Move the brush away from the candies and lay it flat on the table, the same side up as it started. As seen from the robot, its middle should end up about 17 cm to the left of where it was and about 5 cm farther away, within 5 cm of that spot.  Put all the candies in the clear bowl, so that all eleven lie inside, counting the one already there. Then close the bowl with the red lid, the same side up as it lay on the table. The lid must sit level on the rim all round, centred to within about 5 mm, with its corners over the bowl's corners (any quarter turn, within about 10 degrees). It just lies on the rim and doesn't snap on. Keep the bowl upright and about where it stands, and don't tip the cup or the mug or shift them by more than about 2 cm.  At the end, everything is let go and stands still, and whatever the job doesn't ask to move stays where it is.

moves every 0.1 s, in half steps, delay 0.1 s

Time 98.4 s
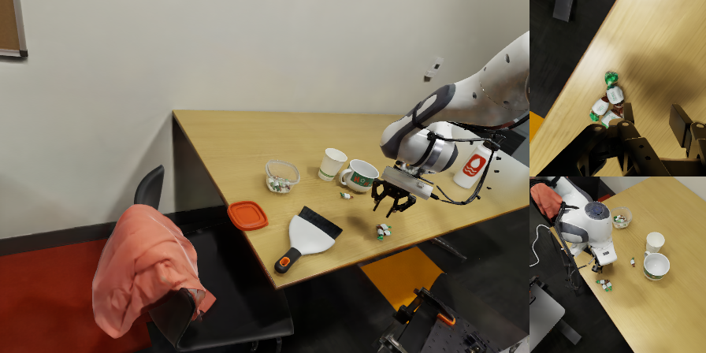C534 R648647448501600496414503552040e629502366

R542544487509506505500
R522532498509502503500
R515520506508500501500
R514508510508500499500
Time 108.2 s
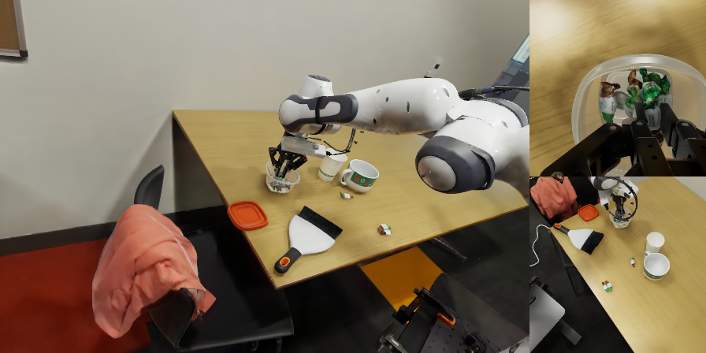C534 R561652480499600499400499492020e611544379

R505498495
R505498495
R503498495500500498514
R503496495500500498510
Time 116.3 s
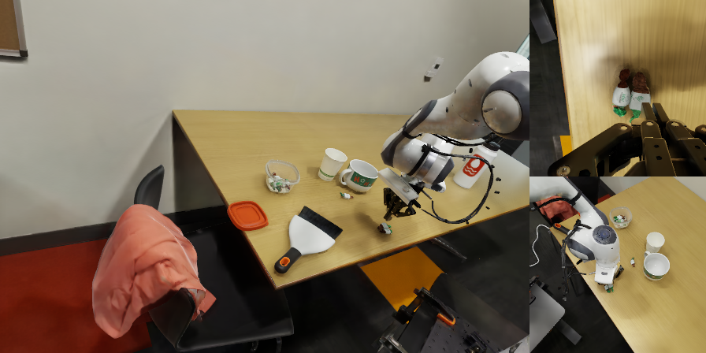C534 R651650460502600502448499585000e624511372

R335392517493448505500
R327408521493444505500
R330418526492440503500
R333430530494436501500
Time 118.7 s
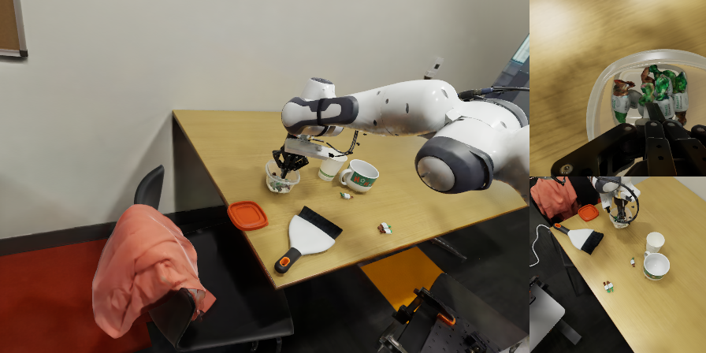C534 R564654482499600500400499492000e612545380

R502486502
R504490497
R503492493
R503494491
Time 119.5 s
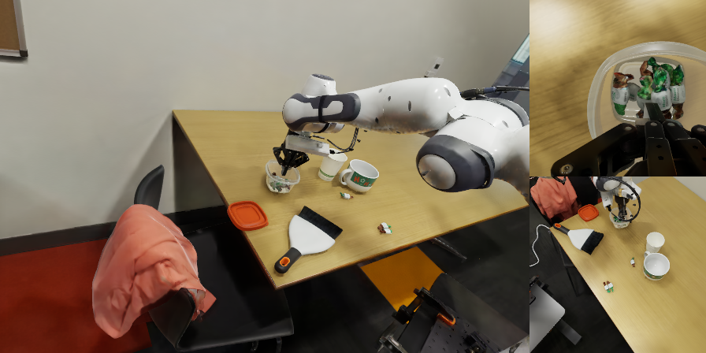C534 R564652483500600500400500491000e612544380

R504502497
R502502498
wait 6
R500482498
R500464498
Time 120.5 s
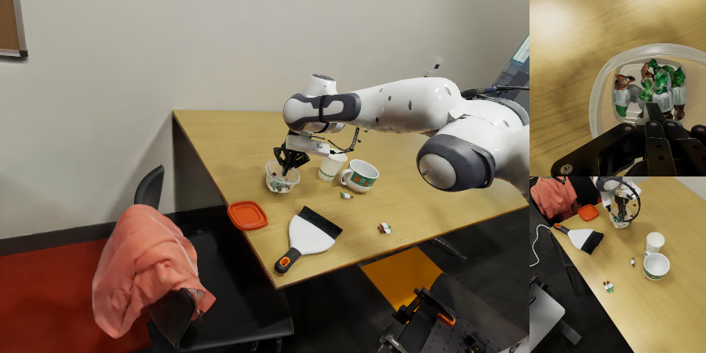C534 R564652483500600499400500492000e613543380

R508436497500502500500
R515414493498504498500
R554410481498518498500
R587414473500530498500
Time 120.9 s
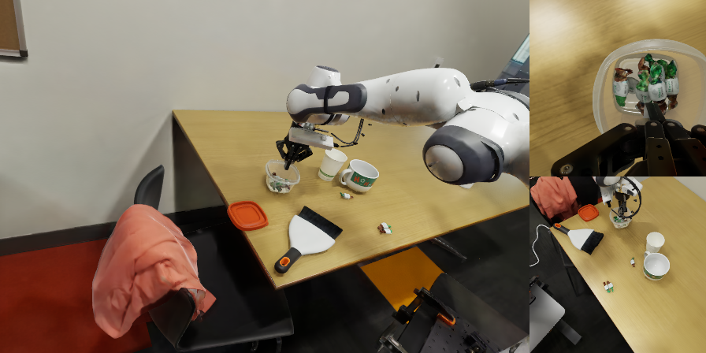C534 R565642483499600499400499495000e613536378

R631438458500546498500
R658460447500556498500
R673482443502562500500
R677496440503566504500
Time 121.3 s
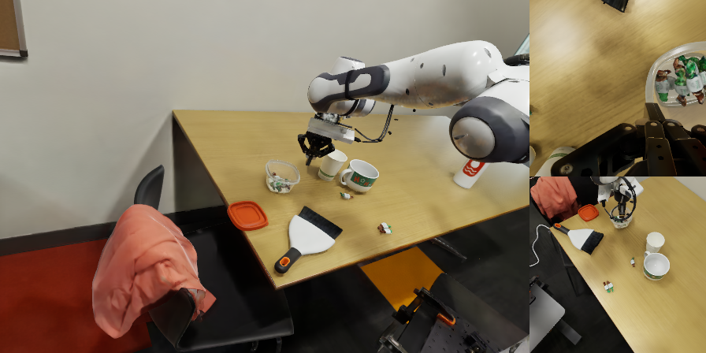C534 R590634477502600497403502523000e617521373

R677504442505568503540
R673508445507568503540
R670510449509568503537
R667510454509568503528
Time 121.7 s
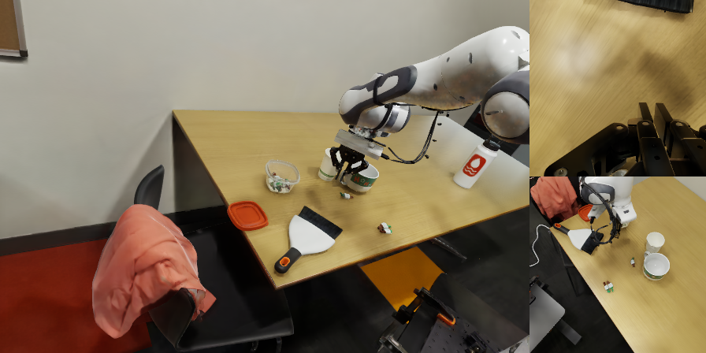C534 R613637469501600496413503550020e620512369

R665512458509568503519
R666514464511568502511
R656518474511564502500
R647520482510560500500
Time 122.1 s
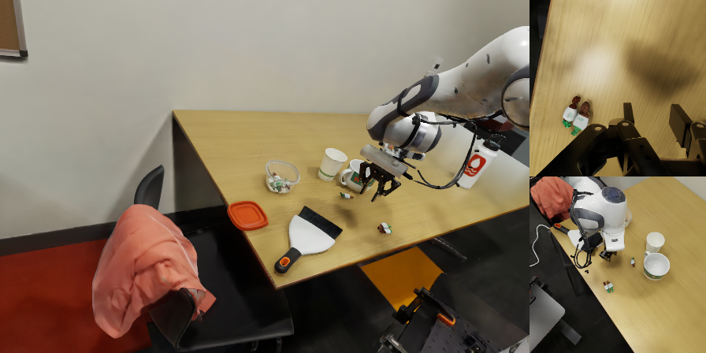C534 R639642459500600495434504575040e624507368

R625524493510550500500
R604528503512542500500
R569534515512530500500
R545542525512520498500
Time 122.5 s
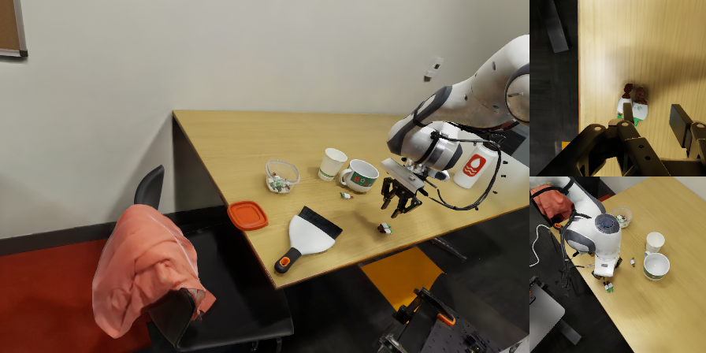C534 R655648453498600495453504588040e628507370

R526532534512512498500
R519520539512506496500
R517508542512504496500
R515500544512502496500
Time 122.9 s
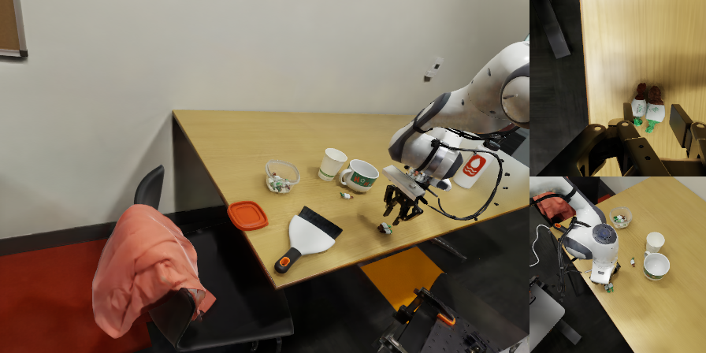C534 R656652452498600495456504590040e628508372

R516498546512502496500
R518498546512502496500
R514500538508502497500
R513502528
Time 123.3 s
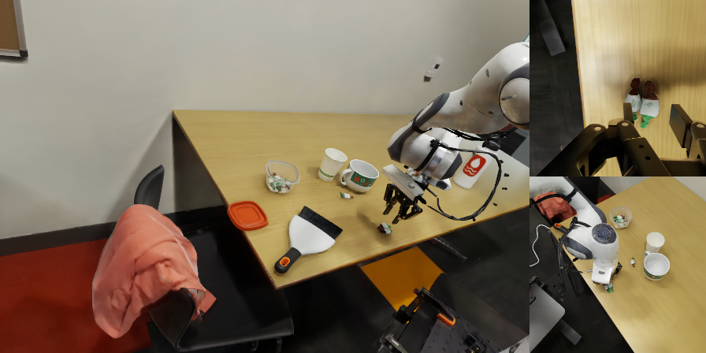C534 R657652456499600499458501591040e628509373

R509502517
R506500509
R502498502
hold
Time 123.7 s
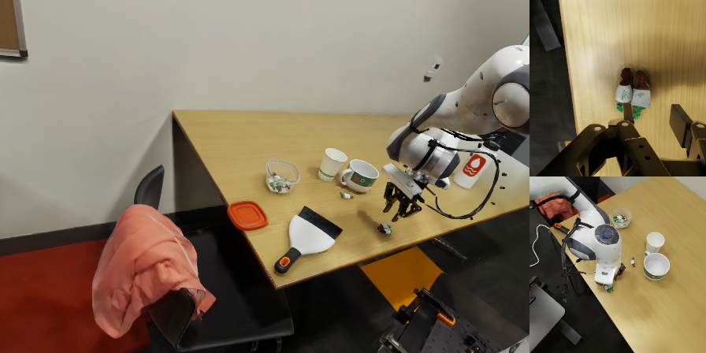C534 R658652458500600500458500591040e627510374

R499496496
R499496494
R497496494
R497498494
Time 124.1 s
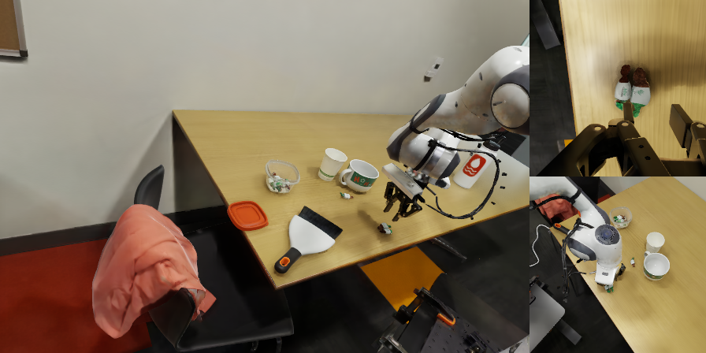C534 R658652458500600500457500590040e627511374

R495498495
R495498495
R497498494
R499498494
R499498494
R499500494
R499500494
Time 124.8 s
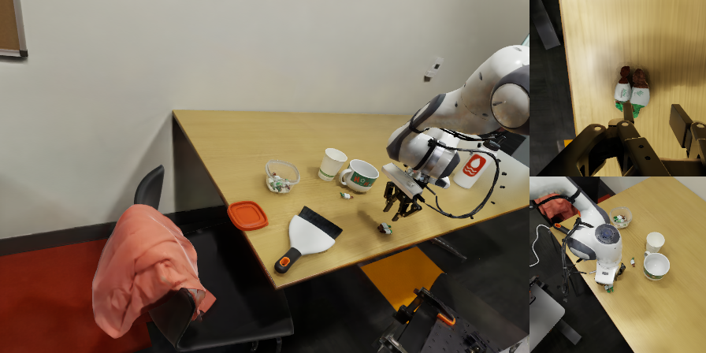C534 R658652458500600499457500590040e627511374

R499500496
hold
hold
hold
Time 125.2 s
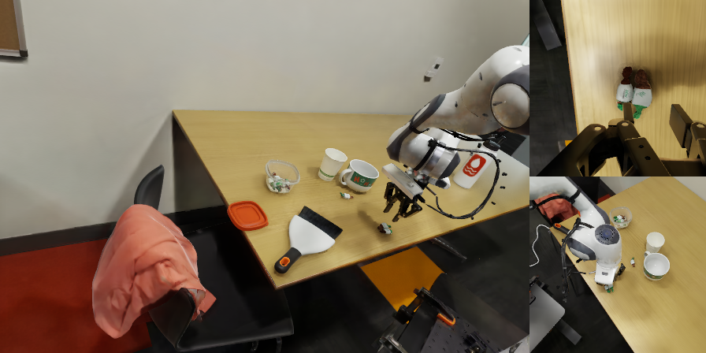C534 R658652457500600499458501591040e627511374

hold
R505510491502518502500
R512522484502536502500
R512540484500536500500
R511552492502526498500
R508558501501514496500
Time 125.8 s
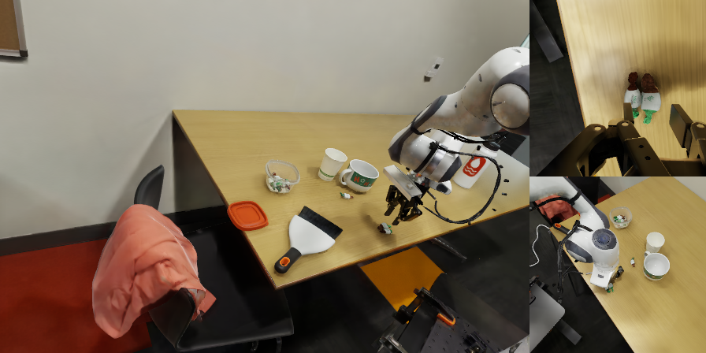C534 R659655454497600499470500595040e627511374

R507562507501508494500
R510556512503506493500
R510550521503504495500
R510540525503504495500
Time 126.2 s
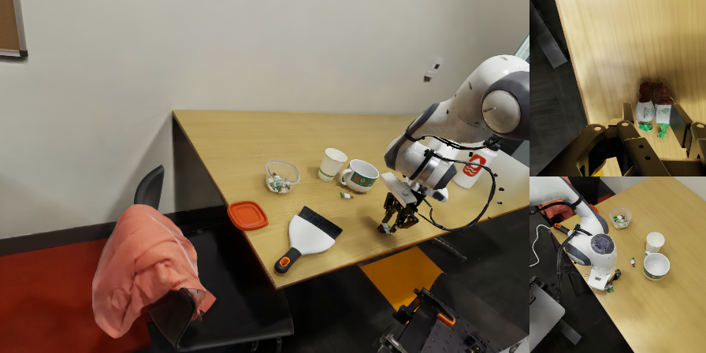C534 R659661452498600498472501596040e625515376

R508532525503502495500
R508524525505502495500
R508522521503502495500
R509522519503502495492
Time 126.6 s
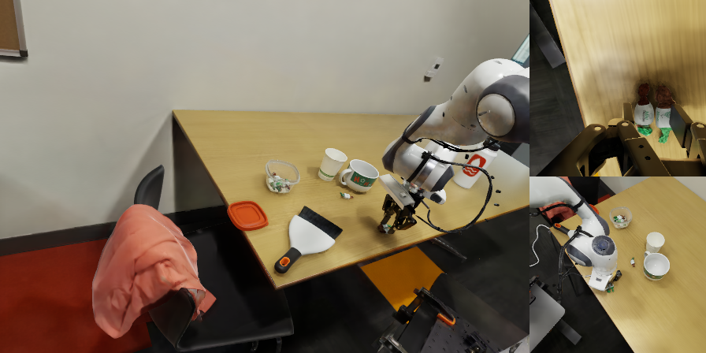C534 R659662453498600498472501596040e625516377

R509520519504502497492
R509520517504502497488
R508522513502502498495
R509520507501502496490
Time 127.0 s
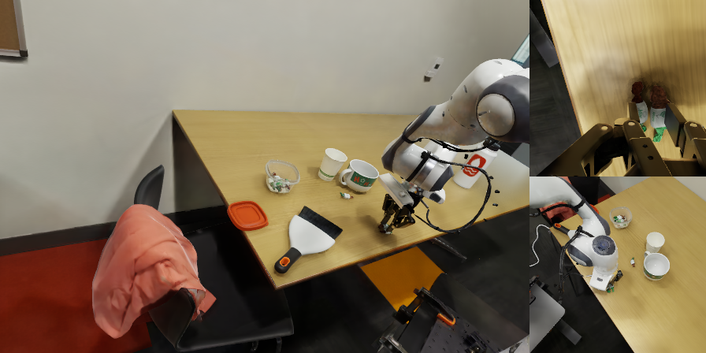C534 R659662455497600500472499596026e626516378

R508520501499502496495
R508518497499502496473
R507518493497502496478
R507518493497502496479
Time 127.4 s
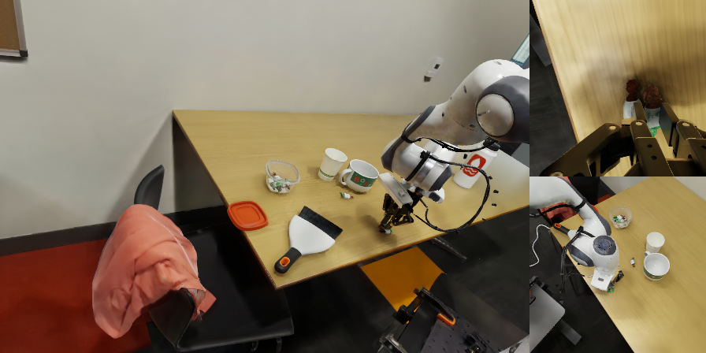C534 R659662457498600501472498596009e626516378

R506518489497502496488
R506518487495502497494
R506510485e494506501
R506510485
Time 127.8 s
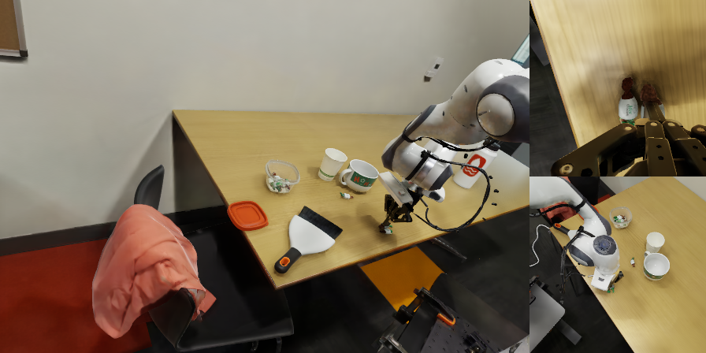C534 R659661457498600502473498596000e626516378

R506510485
R506510485
R506510485
R506510485
R506510485
R506510485
R506510485
R506510485
R506510485
R506510485
R506510485
R506510485
R506496485
R506482485
R506462485
R506442485
R500432486496500499540
R493428483496500501540
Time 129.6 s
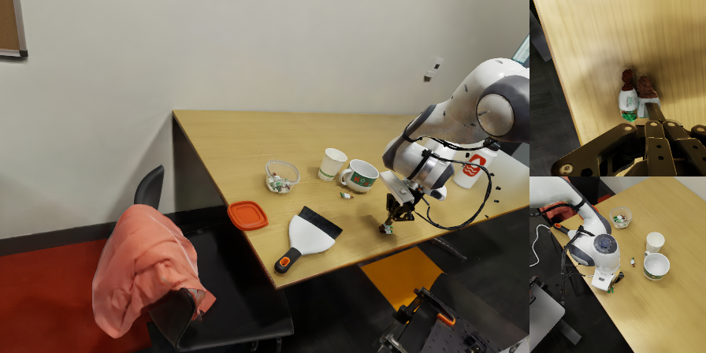C534 R661658458501600502473499596006e626515377

R489440480496500503538
R490456477495502505529
R492468475494502503520
R494474477494502503511
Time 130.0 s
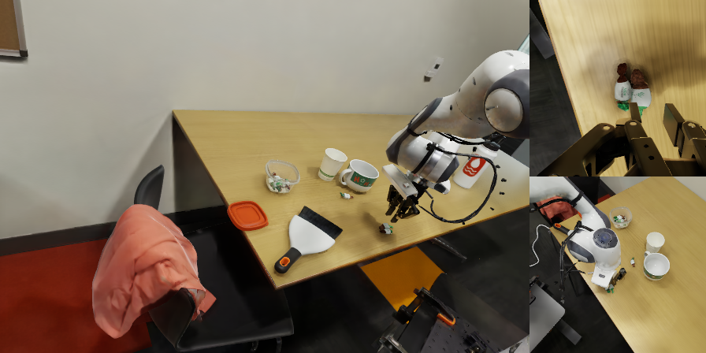C534 R660654458500600502473498596039e626512375

R494476477
R492476479
R493478483
R494482487
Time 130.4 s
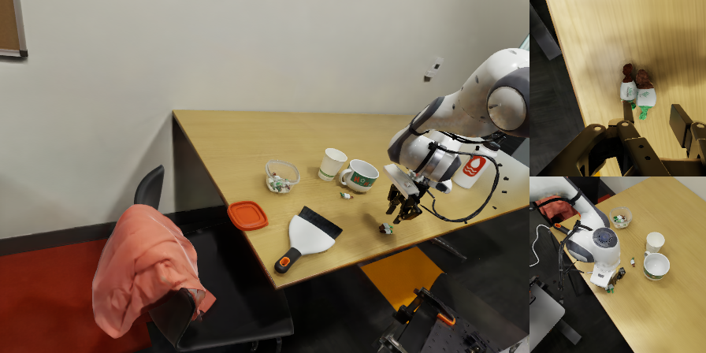C534 R660652456500600500473500596040e626511373

R497490492
R499496496
hold
R503504504
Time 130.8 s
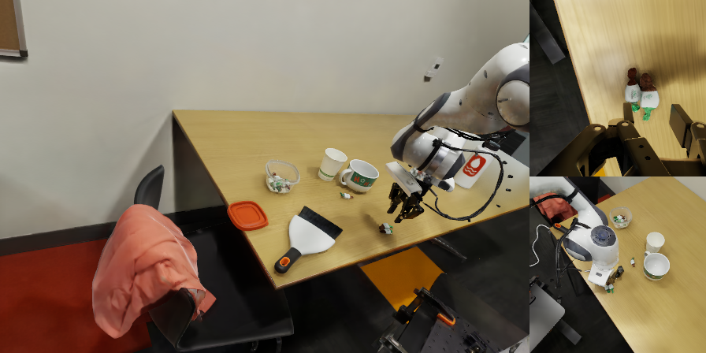C534 R659650455499600500474500596040e627509373

R501504504
R501504504
R501504504
R501504504
R501504506
R501504506
R501504506
R511518506500490498500
R522530509500482498500
R522546509500482500500
R518558511502486500500
R512560514504492501500
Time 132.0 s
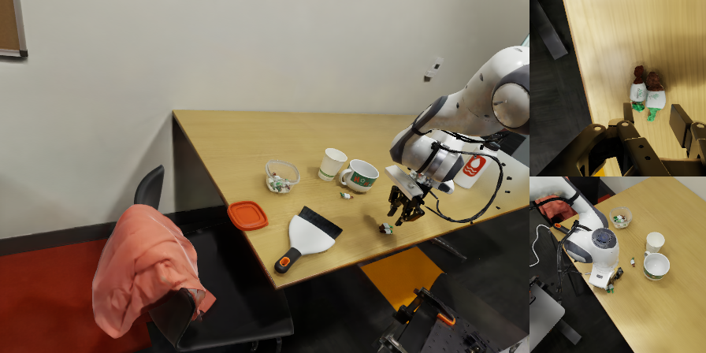C534 R661655454500600497468502595040e627511374

R507556517506494501500
R503548518506496501500
R501540518506496501500
R501528518506496501500
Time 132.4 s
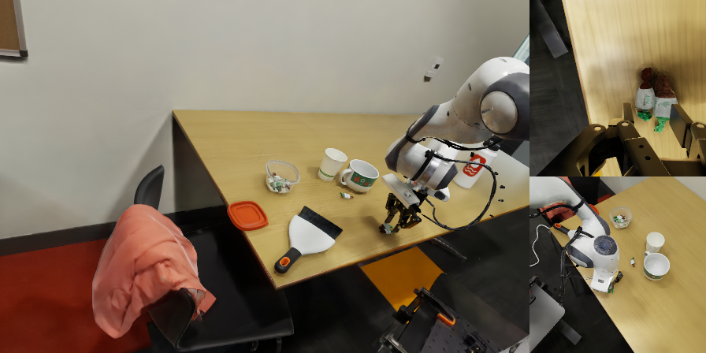C534 R662661454500600497467503594040e627515378

R503520518507496503500
R502514514505496503500
R504512513505498503500
R504510512505498503492
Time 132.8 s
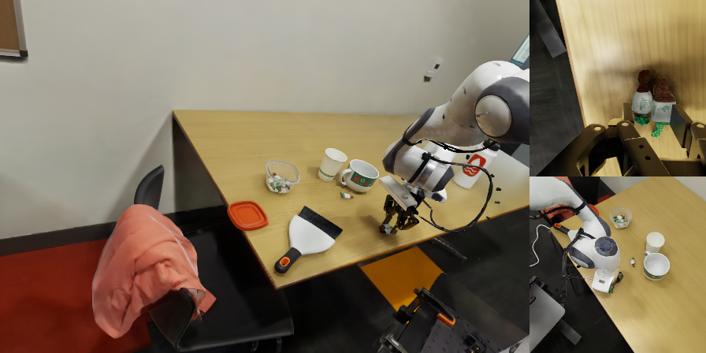C534 R662663454500600497467503594039e627517379

R502508512505498503492
R502506512504498501489
R501506508504498501494
R501506504502498500490
